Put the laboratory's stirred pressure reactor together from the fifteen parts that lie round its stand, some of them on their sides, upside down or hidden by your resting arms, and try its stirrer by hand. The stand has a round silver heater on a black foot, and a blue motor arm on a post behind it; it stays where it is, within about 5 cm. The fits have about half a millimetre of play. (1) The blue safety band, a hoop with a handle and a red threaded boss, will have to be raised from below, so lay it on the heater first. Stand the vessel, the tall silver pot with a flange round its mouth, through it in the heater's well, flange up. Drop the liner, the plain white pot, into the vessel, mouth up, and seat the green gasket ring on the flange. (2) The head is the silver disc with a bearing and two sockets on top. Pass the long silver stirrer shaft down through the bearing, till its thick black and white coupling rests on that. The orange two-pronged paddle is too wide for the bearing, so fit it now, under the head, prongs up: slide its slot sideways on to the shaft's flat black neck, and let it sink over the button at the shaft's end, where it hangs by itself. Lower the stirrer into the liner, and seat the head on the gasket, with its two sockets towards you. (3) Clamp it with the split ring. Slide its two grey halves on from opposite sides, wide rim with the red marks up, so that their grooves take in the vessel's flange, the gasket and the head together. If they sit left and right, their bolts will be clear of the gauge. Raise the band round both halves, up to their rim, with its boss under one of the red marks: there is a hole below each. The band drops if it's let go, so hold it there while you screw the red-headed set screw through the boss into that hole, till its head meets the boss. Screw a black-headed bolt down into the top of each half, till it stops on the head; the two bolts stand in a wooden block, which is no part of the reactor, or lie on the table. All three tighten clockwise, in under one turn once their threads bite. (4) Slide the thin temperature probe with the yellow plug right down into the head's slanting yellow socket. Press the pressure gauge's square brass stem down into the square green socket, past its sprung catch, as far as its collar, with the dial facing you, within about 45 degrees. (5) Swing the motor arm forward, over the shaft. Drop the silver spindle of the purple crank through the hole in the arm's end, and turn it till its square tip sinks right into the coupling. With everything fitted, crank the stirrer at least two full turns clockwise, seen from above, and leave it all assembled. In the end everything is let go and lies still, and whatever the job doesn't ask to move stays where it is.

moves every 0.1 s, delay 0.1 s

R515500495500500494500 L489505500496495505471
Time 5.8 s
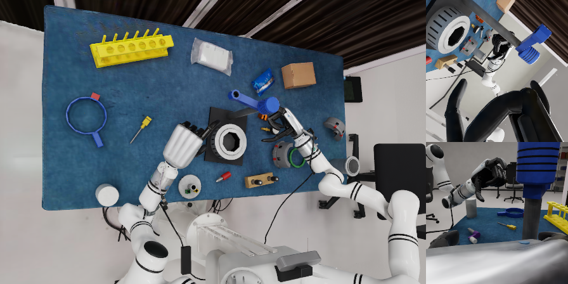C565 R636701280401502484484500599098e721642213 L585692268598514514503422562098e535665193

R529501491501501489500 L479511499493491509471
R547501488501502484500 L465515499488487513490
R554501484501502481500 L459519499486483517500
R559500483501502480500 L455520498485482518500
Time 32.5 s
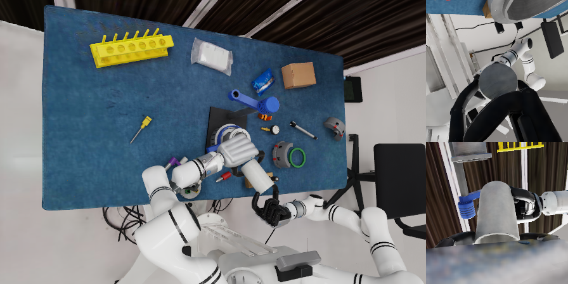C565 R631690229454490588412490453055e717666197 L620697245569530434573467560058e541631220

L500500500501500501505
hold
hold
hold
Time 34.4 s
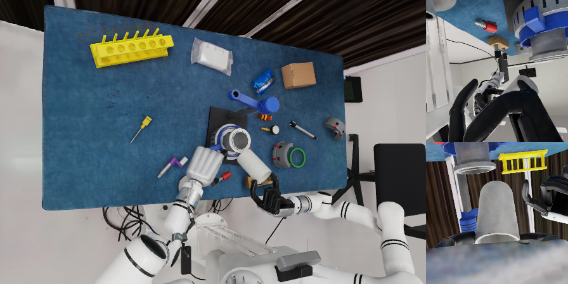C565 R627687243458521588409488459055e723650205 L596709241589542482525490596060e523631204

R488484544475502486490 L468534475494480505500
R492489536475502486490 L472531476495482504500
R496491529477502486490 L474528479496484503500
R499496522476502486490 L480522483497487502500
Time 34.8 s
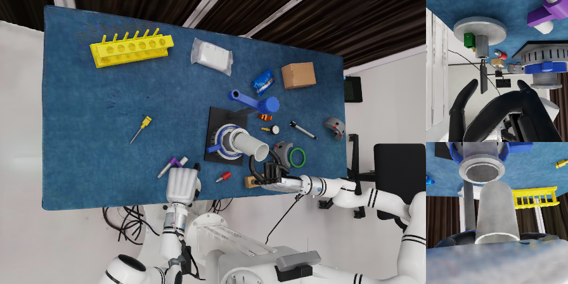C565 R623684257468561573406492466055e722626216 L584722232588548501500497600060e519644193

R500497521477502486490 L484518486497490502500
R501500517482501488490 L490511491498494502500
R502501516486501490490 L493507495499496501500
R501507510492501493490 L498503498
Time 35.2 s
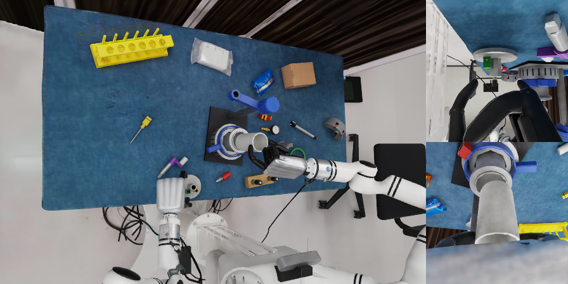C565 R623684263482585549404497471055e714609221 L579727228586550509490499600060e519650187

R500509507498500496490 L500502498
R501511502
R501508501
R500504500
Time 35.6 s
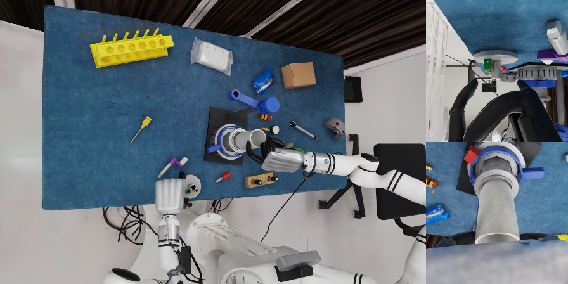C565 R623687265485587548404500471055e710607222 L579727228586550509490500599060e519650186

R501502500
hold
hold
R501501501501500502490
R502501502502500503490
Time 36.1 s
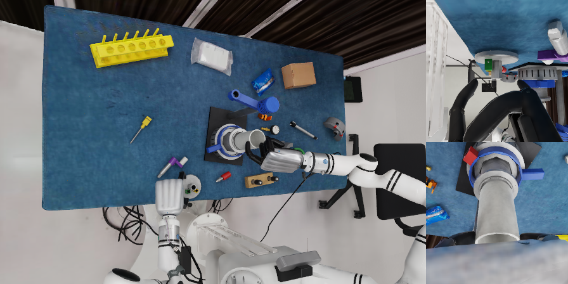C565 R623687265484586548404499471055e710608223 L579727228586550509489500599060e519651186

R502503502
R500505501
R499505500
R500506500
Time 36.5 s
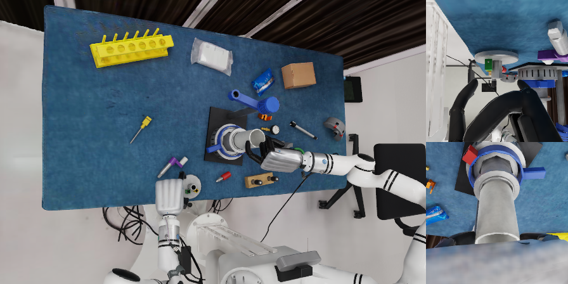C565 R623689265483586549404498471055e711611223 L579727227586550509489500599060e519651186

R500507501
R500506501
R500506500
R500507500
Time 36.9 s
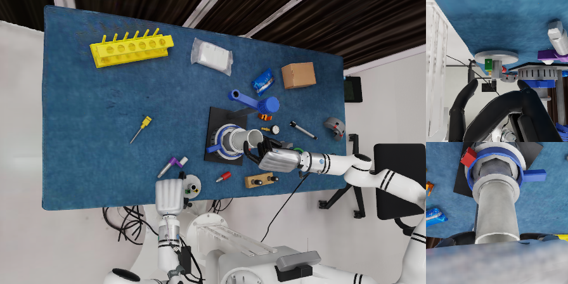C565 R623691266483585549404498471055e711613223 L579727227586550509489500599060e519651186

R501507500
R501504500
hold
hold
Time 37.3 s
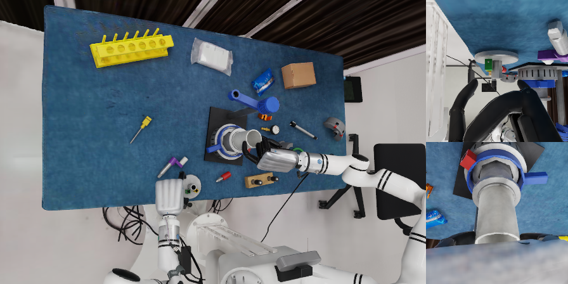C565 R623693265483585549404498471055e710615223 L579727227586550509489500599060e519651186

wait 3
R500507500
R500514500
R500521500
R500523500
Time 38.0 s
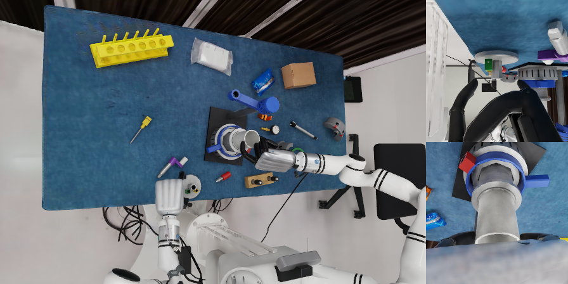C565 R623698266483585550404498471055e710619224 L579727227586550509489500599060e519651186

R500523500
R500522500
R500518500
R500515499
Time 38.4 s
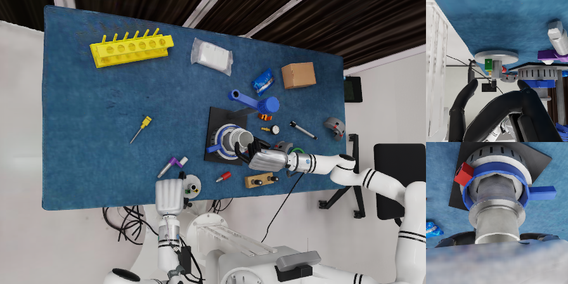C565 R623706266483585549404498471055e709626224 L579727227586550509489500599060e519651186

R500509500
R500505500
hold
hold
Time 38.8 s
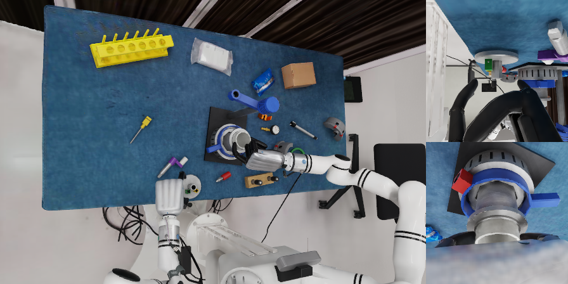C565 R623709265483585549404498471055e708628224 L579727227586550509489500599061e519651186

hold
hold
R500500500500500500540
R500500500500500500540
R500500500500500500537
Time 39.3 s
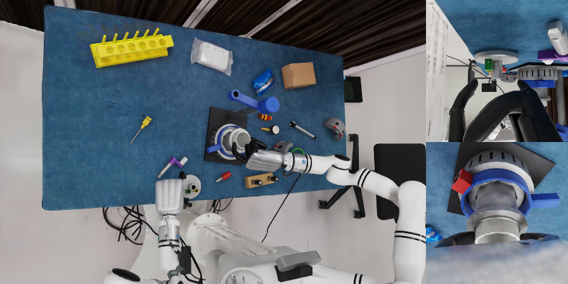C565 R623709265483585549404498471080e708628224 L579727227586550509489500599061e519651186

R500501500500500500515
R500501500500500500508
hold
hold
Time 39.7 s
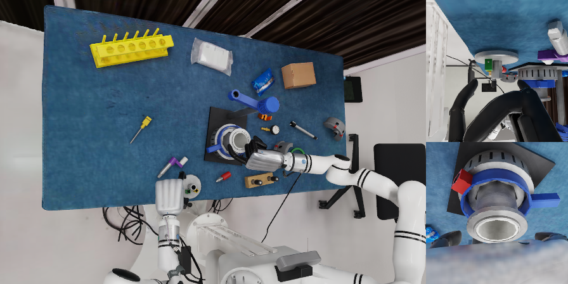C565 R623709265483585549404498471092e709628224 L579727227586550509489500599061e519651186

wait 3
R501494496
R502487493
R508483491499503501500
R514482491497505501500
R531491491492512503500
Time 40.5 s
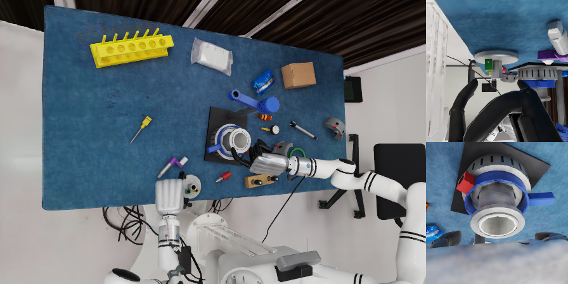C565 R626704261484586548404497473092e714624221 L579727227586550509489500599061e519651186

R544496494489518505500
R555505494485523505500
R556506496484525506500
R558511495483525506500
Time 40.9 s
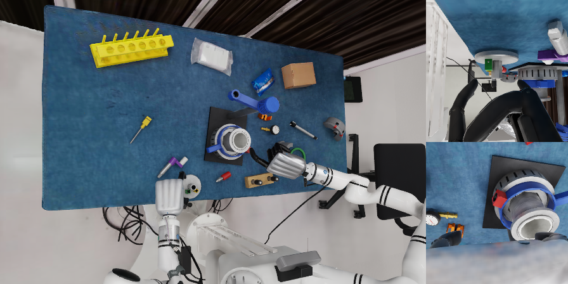C565 R646704259490593534401487505092e727622213 L579727227586550509489500599061e519651186

R558514495484525506500
R558516495484525505500
R558518494484525506500
R558517494485524506500
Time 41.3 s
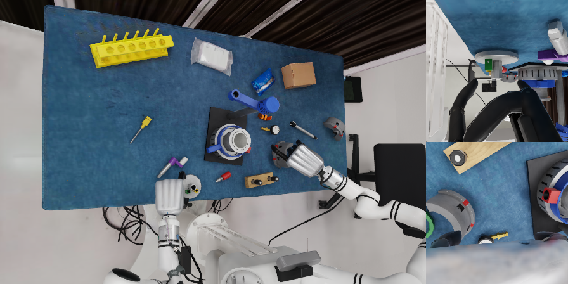C565 R669711258490598514411485543092e736621203 L579727227586550509489500599061e519651186

R559518494484524505500
R558517496485524505500
R557517496485524505500
R551517496487521504500
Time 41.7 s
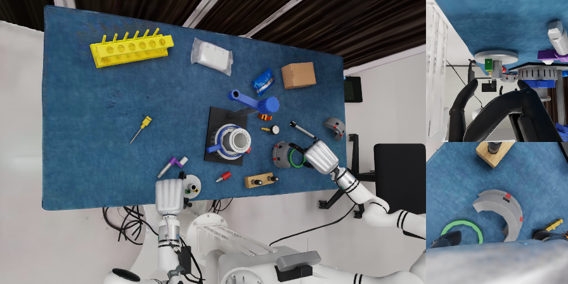C565 R692718256482598495432492573092e740620196 L579727227586550509489500599061e519651186

R546515497489518503500
R531516497492512502500
R520517499495507500500
R507514499498503500500
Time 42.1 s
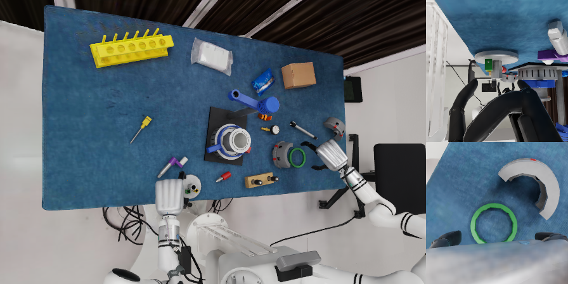C565 R706724255478597487447499585092e741621194 L579727227586550509489500599061e519651186

R502511499
R500506500
hold
hold
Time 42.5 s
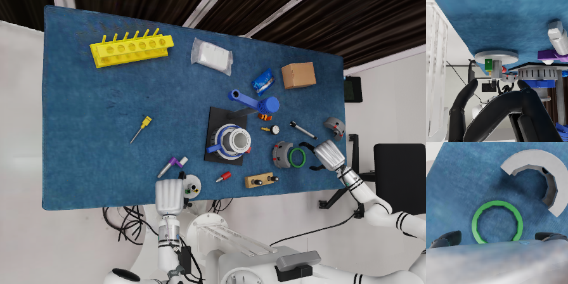C565 R706727255478597487448500586092e741624194 L579727227586550509489500599061e519651186

hold
hold
R498507499 L507504501500500500473
R496513498 L513507501500500500473
R496515497 L514508501499500500487
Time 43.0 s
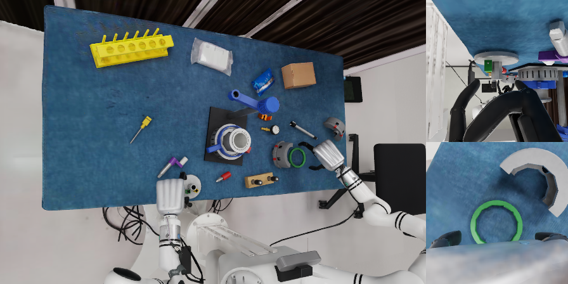C565 R705730255478597487448500585092e741625194 L581729228586550509490499599038e520652186

R498509498 L508505501
R499507499 L507503501
R499507499 L507504501
R498507499 L507504501
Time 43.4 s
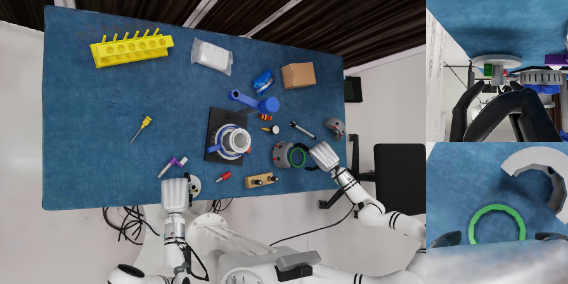C565 R705733254478597487448500585092e740629194 L585730228586550509490500599038e522655187

R499507499 L506504501
R499506499 L506503501
R499506499 L506503501
R499506499 L506503501
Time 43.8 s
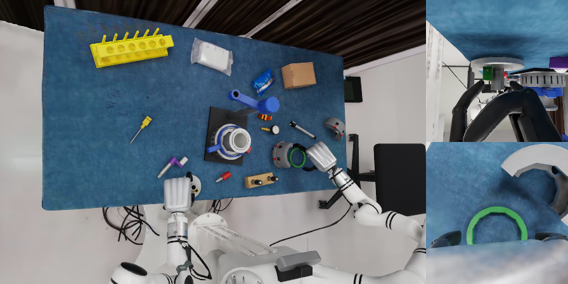C565 R704736254478597487448500586092e740631194 L587732228586550509490500599038e524658187

R500504499 L504502501
R500502499 L502501501
hold
hold
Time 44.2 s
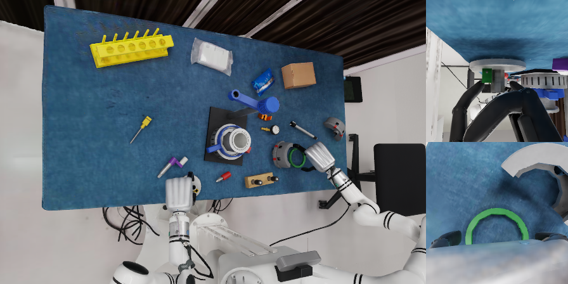C565 R704737254478597487448500586092e740633194 L588732228586550509490500599038e525659187

hold
R500500500500499500460 L500500500500500500462
R500500500500499500460 L500500500500500500462
R500500501500500500460 L500500500500500500485
R500500501500500500460 L500500500500500500485
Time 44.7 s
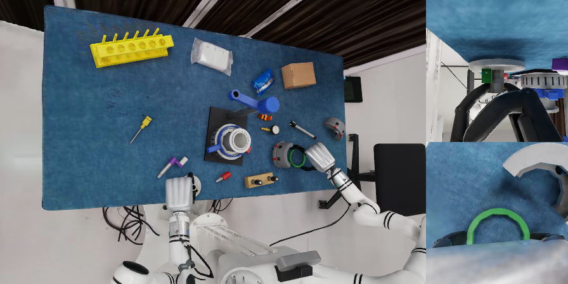C565 R704737254478597487448500585080e740632194 L588732228586550509490500599019e525658187

R500500500500500500460 L500500500500500500485
R499492500 L500492500
R500484500 L500484500
R501475502 L499475502
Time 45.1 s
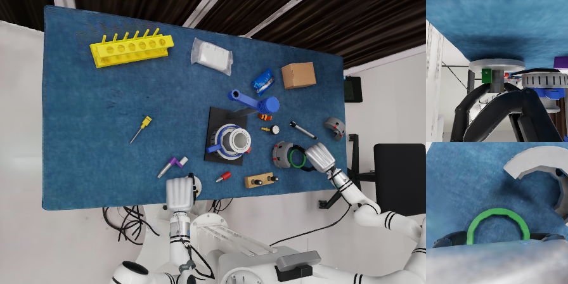C565 R704734253478597486448500585080e740630194 L588730228586550508490501599019e524657187

R501471502 L499471502
R501480502 L499481502
R501492501 L499493502
L499498501
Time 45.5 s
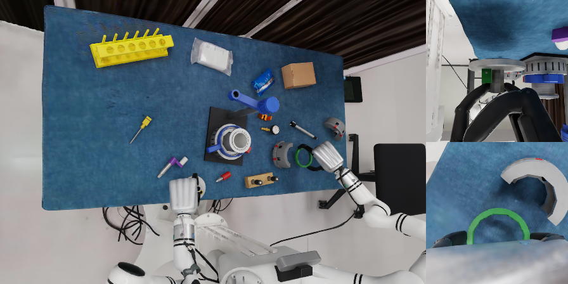C565 R704727254478597487448500585080e741623194 L588723228586550509490501599019e522654188

L500498501
hold
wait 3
R505487493504503501490
R510475486508505501490
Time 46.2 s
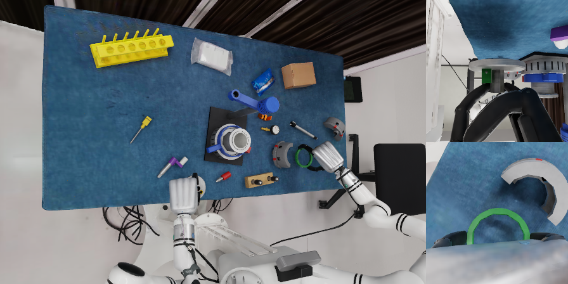C565 R704725253478597489448498586080e743622191 L588723228586550509490500599019e522654188

R515463478511507502490
R516455476513508503490
R501459481510503502490
R483466487507497500490
